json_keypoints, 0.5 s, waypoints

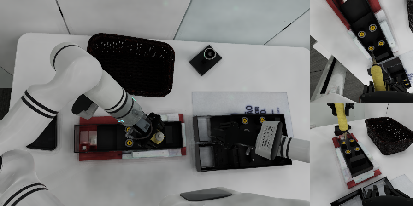R 216 -101 109, 28 65 -71, 92 -39 0, 15. L 194 112 228, -32 -53 -79, 85 -53 1, 27. Camera 148 208 858, 22 -14 -97, -4 -99 14
{"right": {"points": [182.5, -178.7, 194.3, 199.6, -94.2, 109.0, 232.2, -108.1, 109.1]}, "left": {"points": [232.0, 175.3, 322.4, 214.1, 99.9, 227.8, 174.2, 124.5, 227.4]}}

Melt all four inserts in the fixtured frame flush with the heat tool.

{"right": {"points": [182.5, -178.7, 194.4, 199.2, -94.0, 109.1, 232.6, -108.3, 109.1]}, "left": {"points": [232.1, 175.2, 301.1, 202.5, 106.7, 206.6, 185.5, 117.2, 206.4]}}
